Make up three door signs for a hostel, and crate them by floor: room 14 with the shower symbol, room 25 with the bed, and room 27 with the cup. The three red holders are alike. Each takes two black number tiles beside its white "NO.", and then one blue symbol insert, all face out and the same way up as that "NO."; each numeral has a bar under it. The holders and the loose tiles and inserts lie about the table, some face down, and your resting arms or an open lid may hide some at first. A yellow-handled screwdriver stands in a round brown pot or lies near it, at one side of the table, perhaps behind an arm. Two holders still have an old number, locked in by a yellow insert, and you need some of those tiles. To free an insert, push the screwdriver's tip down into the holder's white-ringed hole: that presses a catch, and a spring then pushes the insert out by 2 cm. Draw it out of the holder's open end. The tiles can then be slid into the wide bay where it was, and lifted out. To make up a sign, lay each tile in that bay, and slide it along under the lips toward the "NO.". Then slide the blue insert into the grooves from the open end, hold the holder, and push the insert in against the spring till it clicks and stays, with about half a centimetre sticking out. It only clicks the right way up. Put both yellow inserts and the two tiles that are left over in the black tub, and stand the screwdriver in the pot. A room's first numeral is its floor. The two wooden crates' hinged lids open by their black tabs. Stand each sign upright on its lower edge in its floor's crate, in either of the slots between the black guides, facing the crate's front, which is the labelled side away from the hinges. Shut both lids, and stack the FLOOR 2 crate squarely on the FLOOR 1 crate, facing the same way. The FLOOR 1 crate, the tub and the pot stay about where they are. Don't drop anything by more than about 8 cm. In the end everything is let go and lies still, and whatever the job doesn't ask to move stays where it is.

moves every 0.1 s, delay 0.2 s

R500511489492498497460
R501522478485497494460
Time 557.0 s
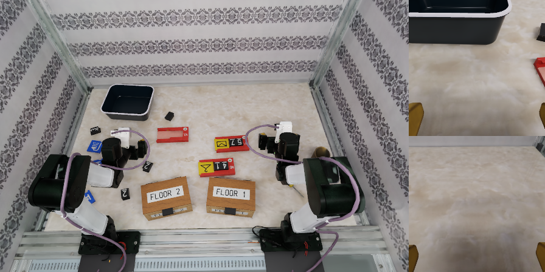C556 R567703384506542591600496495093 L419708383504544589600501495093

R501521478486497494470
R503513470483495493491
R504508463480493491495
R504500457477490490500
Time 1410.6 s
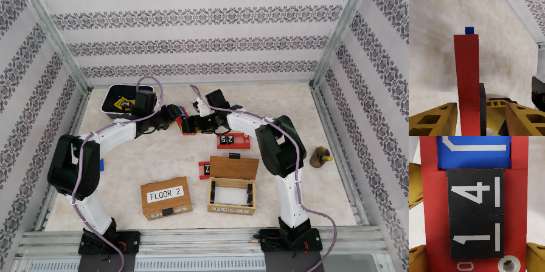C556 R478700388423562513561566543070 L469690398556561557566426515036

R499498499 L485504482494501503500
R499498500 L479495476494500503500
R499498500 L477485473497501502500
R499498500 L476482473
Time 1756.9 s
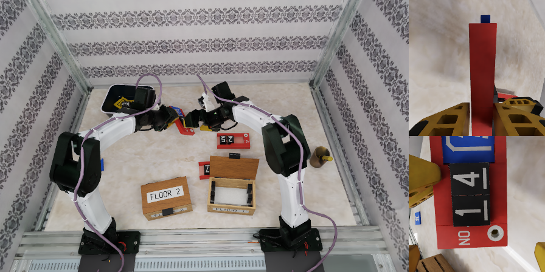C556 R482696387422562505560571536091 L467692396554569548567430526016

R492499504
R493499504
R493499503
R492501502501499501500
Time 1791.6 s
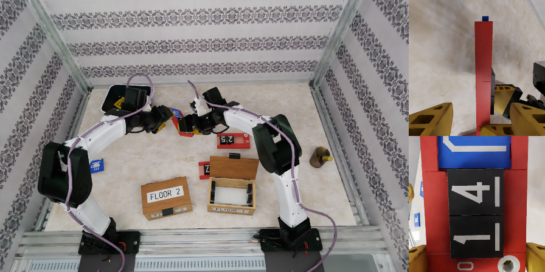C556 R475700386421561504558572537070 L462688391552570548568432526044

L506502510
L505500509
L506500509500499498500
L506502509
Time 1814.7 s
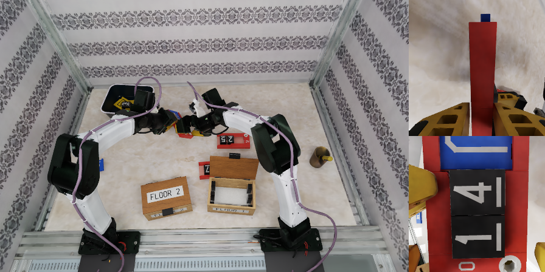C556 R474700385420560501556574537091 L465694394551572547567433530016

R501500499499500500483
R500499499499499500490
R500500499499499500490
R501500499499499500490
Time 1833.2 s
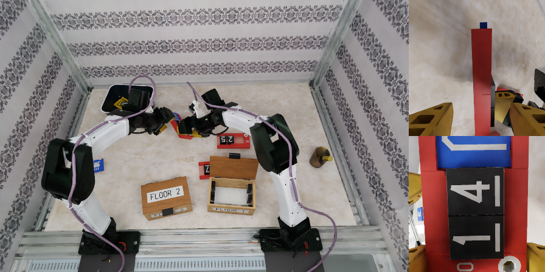C556 R474702384420560498556575536070 L462691392550572548568433531044

L507509502497499499500
L507509502497499499500
L507505502
L506501502
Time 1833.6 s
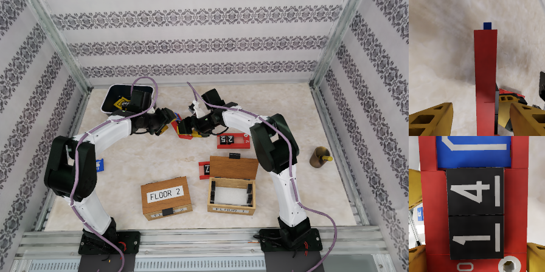C556 R474702384420560498556575536070 L462694392550573547568434532044

L505498502
L505499502
L505499501
L505499501
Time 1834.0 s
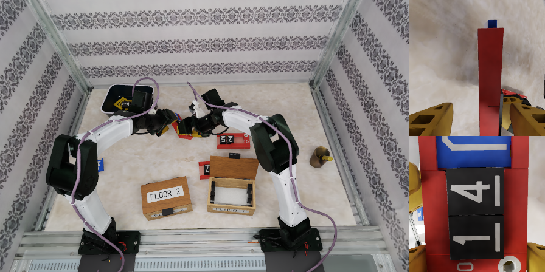C556 R474702384420560498556575536070 L463695393550573547568434531044

L504499501
L502498502
L500497503
L500497502
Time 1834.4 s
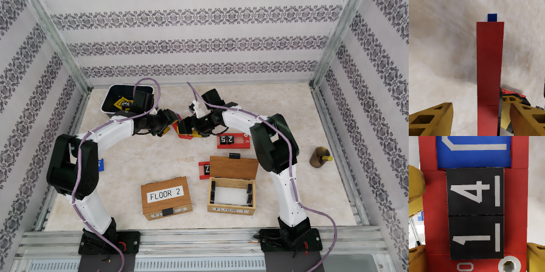C556 R474702384420560498556575536070 L464695392550573546567433533044

L500496502
L500496502
L500496502
L500497502
L500498501
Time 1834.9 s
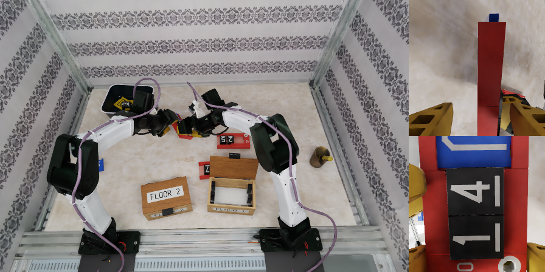C556 R474702384420560498556575536070 L464695392550573546566433533044

hold
hold
hold
L499500500500500501464
L499500500500500501464
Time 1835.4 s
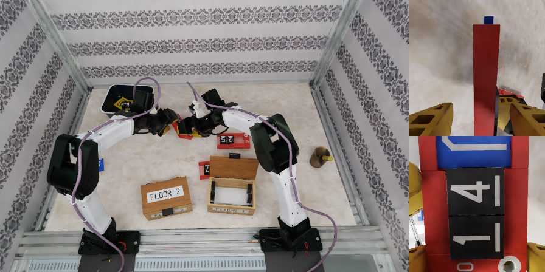C556 R474702384420560498556575536070 L464695393550573547566433533044

L499500500500499501482
L499501500500499501493
L499501500500499501493
L499500500500500501493
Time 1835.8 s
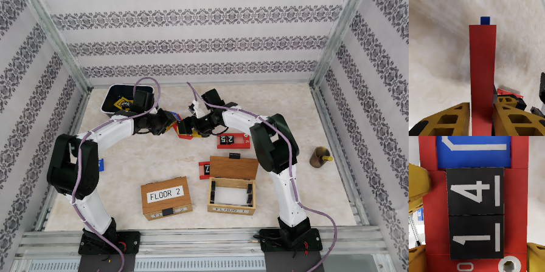C556 R474702384420560498556575536070 L464695393551572547566433533016

L499501500
hold
R500501500500500500522
R500501500500500500522
R500501500500500500515
L501498501
L501498501
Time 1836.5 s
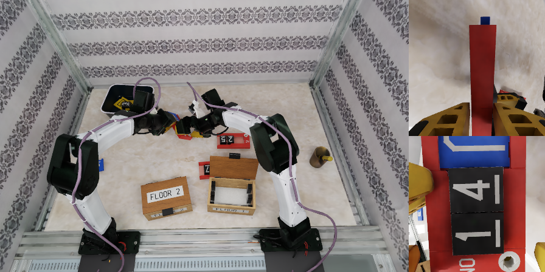C556 R474702384420560498556575536091 L464695393549574547567434534016

L502498501
R509498498499500500500 L502497501
R519495496498499499500 L502497501
R529488495497499498500 L502498501
R536482494496500498500 L502498501
R537477493496500498500 L501498501
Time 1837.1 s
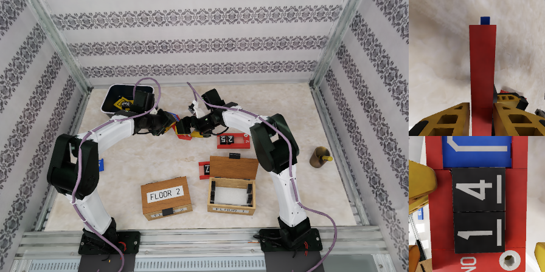C556 R475702384420560497555575537091 L464695393549574547567434534016

R529474492 L501498501
R522471494500501499500 L501497501
R517471496 L501498501
R515472498501502499500 L501498500
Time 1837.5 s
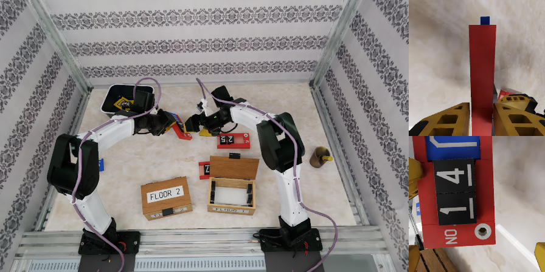C556 R483700385421561496556575534091 L464695393549574547567434534016

R509476498
R506480497
R502482496
R500484496501501500500
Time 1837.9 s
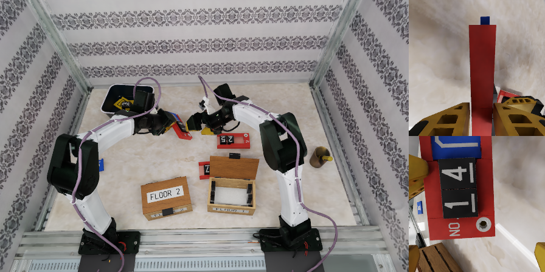C556 R485698385421562496557575534091 L464695393549574547567434534016

R498486496
R497486496
R498486496
R499486498
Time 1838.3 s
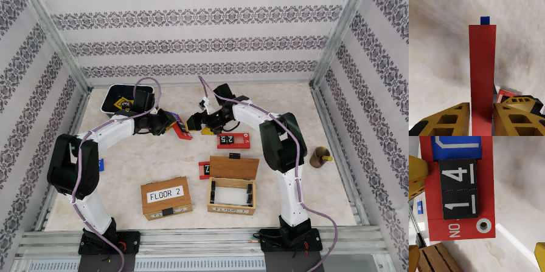C556 R484698384421562496557575534091 L464695393549573546567434533016

R501486499
R502486499
R502486499
R502486499
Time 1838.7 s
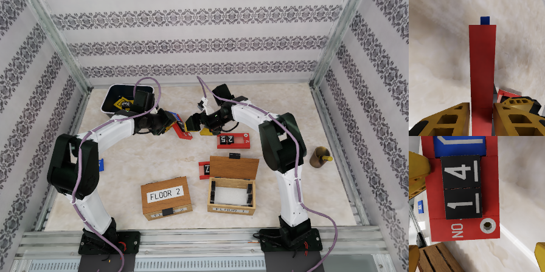C556 R484698384421562495557575534091 L464695393550573547567434533016

R502488499
R502494499
R502502499
R501507499
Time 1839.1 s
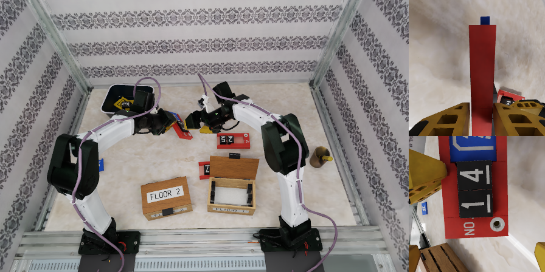C556 R484693384420560498556575536091 L464695393550573547567433533016

R501507498
R501507498
R501506498
R501506498
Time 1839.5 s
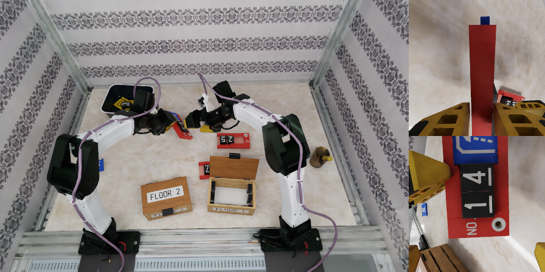C556 R484693384421561499557574536091 L464695393550573547567433533016

R501506498
R501506498
R501505498
R500504499
R500503499
R500503499
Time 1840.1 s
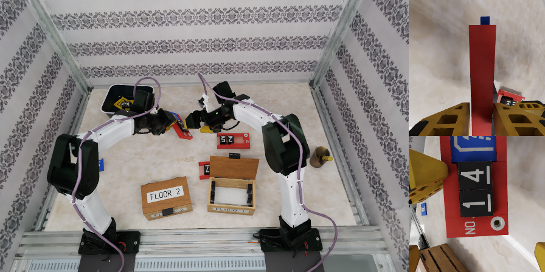C556 R484694384421561498557574535091 L464695393550573547567433533016

R500503499
R493505502501500502500
R485507505502500503500
R480511505503499503500
R479512506503499503500
R482515507502500503500
R486514508
R491511509
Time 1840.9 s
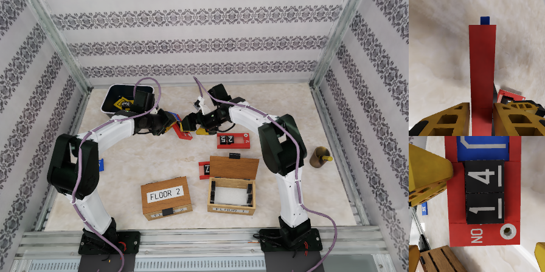C556 R479696382420560497555575536091 L464695393550573547567434533016

R492511507501500501500
R492511506
R491513505
R489511505
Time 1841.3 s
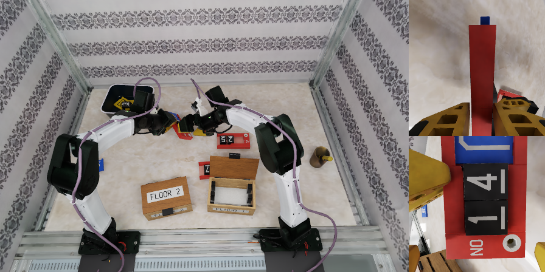C556 R477699383420560497555576536091 L464695393550573547567434533016

R490508506
R492506508
R495506508
R497506508
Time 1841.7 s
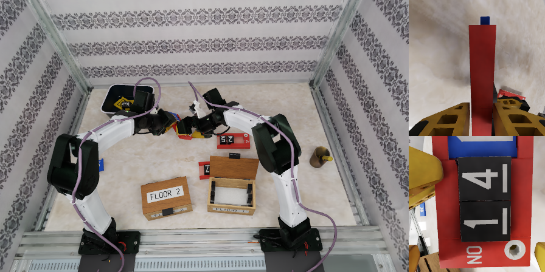C556 R475700382420560496554576536091 L464695393550573547567434533016

R497506508
R497506508
R498505507
R498502505
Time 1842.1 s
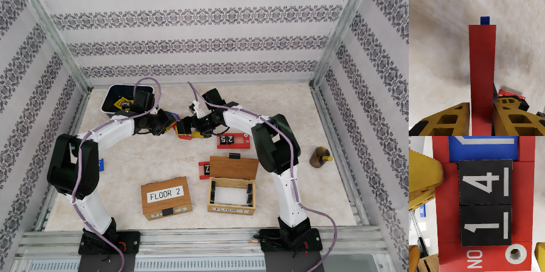C556 R474701382420559496554576537091 L464695393550573547567434533016

R499498504
R499496503
R500496502
R500497502
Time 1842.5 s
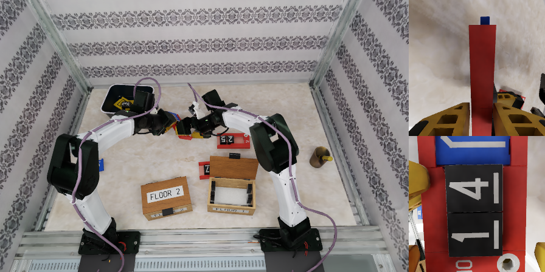C556 R474702383420559497554575537091 L464695393550573547567434533016

R500497501
R500497501
R500497501
R500497501
R500497501
R500497501
R500498501
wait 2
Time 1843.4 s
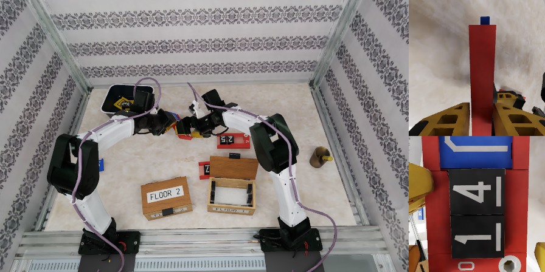C556 R474702384419559497554575537091 L464695393550573547567434533016

hold
hold
R501500500499500499469
R501500500499500499469
R501501499499500499484
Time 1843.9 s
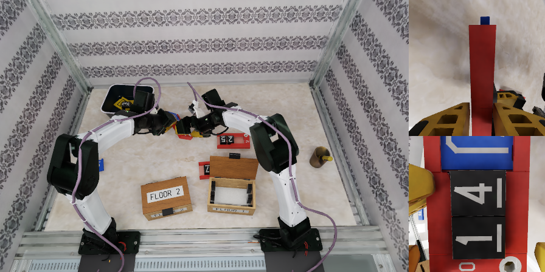C556 R474702384419559498554575537083 L464695393550573547567434533016

R500501498499499500490
R500501498499499500490
R500501498499500500490
R500501498
R500501498
R500501498 L500501500499500500522
R500501498 L500501500499500500522
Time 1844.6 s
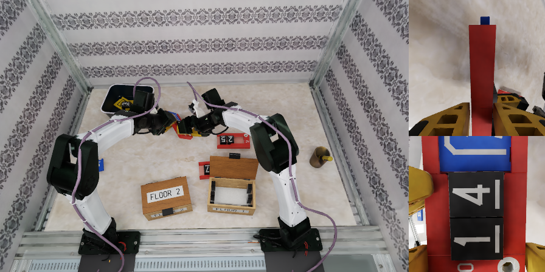C556 R474701384420560498555575538070 L464695393550573547567433533016

L500501500499500500515
hold
hold
hold
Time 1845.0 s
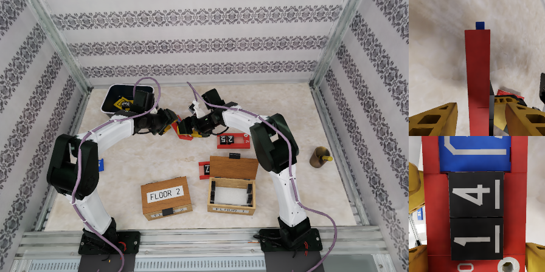C556 R474702384420560497555575536070 L464694393550573547567433533036

L493499493497500501500
L487495487495500501500
L482487481496500502500
L479482480497499502500
L479484480497499502500
L483493482495499503500
L487500484495498503508
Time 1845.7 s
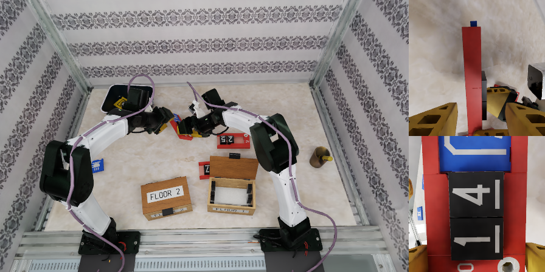C556 R474702384420560498555575536070 L460686390550571549566432531036

L490502487496498503508
L491500490498497503500
L493505493498497503500
L495513495497497503500
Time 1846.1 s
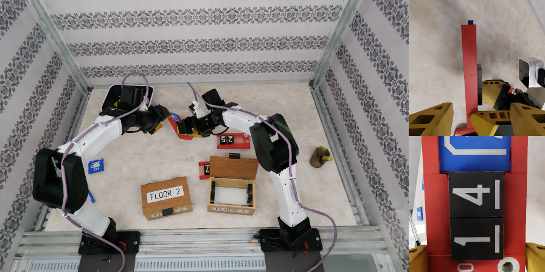C556 R474702384420560498555575536070 L459682388550571549566432531044

L497520497496498504500
L498521499496497503500
L498520502496497503500
L498520502496497503500
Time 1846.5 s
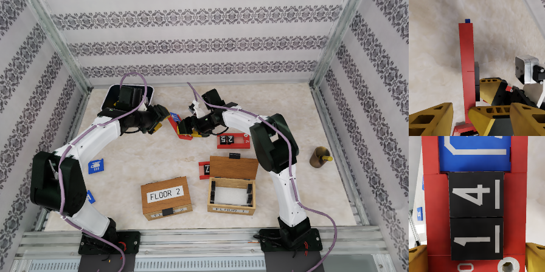C556 R474702384420560498555575537070 L458681387550571550566432531044

L498520502496497503500
L498520502496497503500
L498520502496497503500
L498520501496497503500
L498520501496497503500
L498519500496498503500
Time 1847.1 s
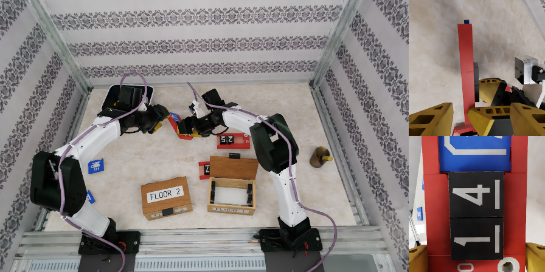C556 R474702384420560498555575537070 L459681387550571550566431530044

L498513500497498502500
L498506501
L499500500
hold
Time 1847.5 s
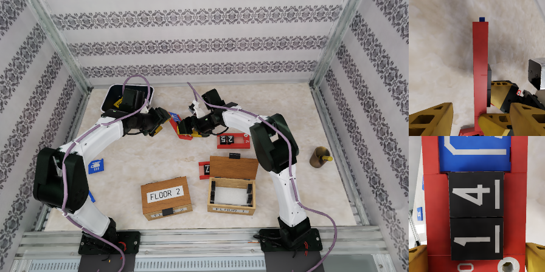C556 R474702384420560498555575537070 L458686387547573549567434534044

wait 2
L506503505500501499500
L511506510501501497500
L513511512501502497500
L513512512
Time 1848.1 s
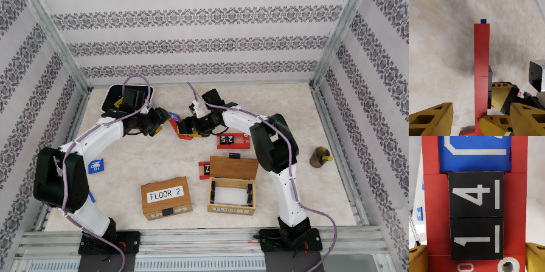C556 R474702384420560498555575537070 L459688388547574549567434534044

L511509511501501498500
L510507509
L507504507
L505502506500501499500
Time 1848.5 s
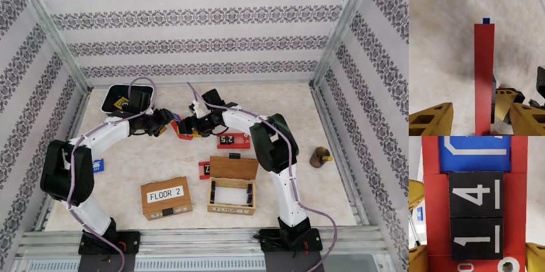C556 R474702384420560498555575537070 L462693390548573548567434534044

L505502506
L505504505
L506504506
L506501506501501499500
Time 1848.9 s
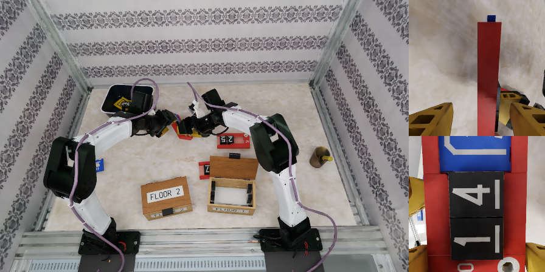C556 R474702384420560498555575537070 L463695391548574547567434535044

L505500506
L503498505
L503496504
L503495504
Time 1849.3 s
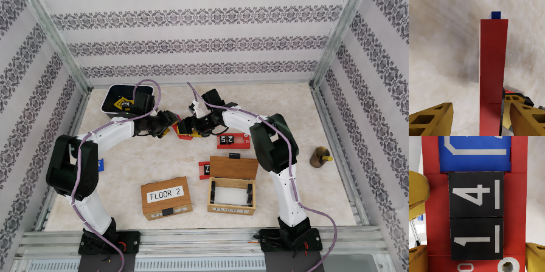C556 R474702384420560498555575537070 L464697391548574546567434535044

L503495504
L502495504
L502495504
L502494504
L502495503
L501497502
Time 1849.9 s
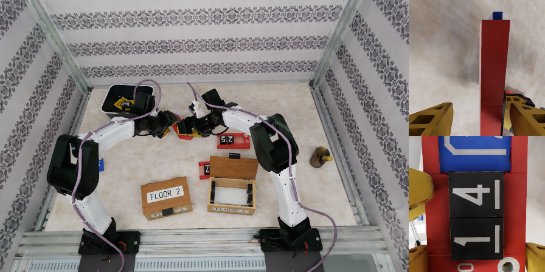C556 R474702384420560498555575537070 L464696392549574547567434534044

hold
hold
hold
L500500499499500500464
L500500499499500500464
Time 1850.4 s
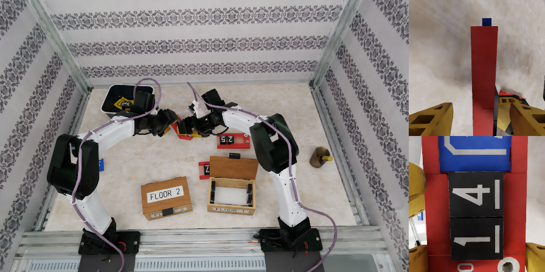C556 R474702384420560498555575537070 L464696393549573547567434534044

L500500499499500500482
L500501499499500500493
L500501499499500500493
L500501499499500500493
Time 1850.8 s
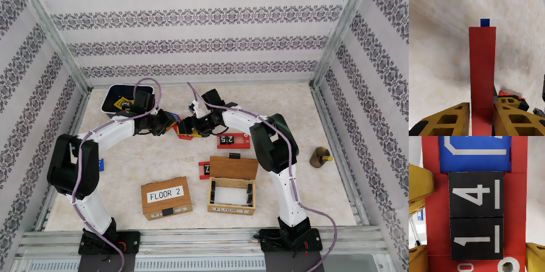C556 R474702384420560498555575537070 L464695393549573547567434534016

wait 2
R500500500500499500522
R500500500500499500522
R501500500500500500515
R501501501 L501495501
R501501502 L501493502
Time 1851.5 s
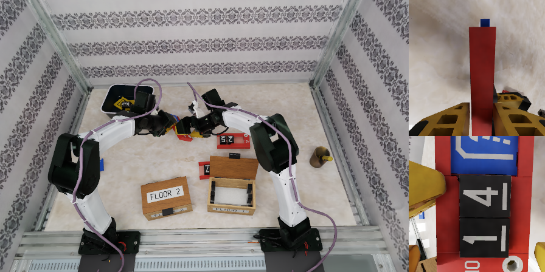C556 R474701383419559497553576538090 L464697392548575545567435536016

R501501502 L501493502
R513497500498501498500 L501493502
R524493498497500497500 L501493502
R535485499498502496500 L497489499
R543475501499504495500 L494485497
R544467501501505496500 L491482494
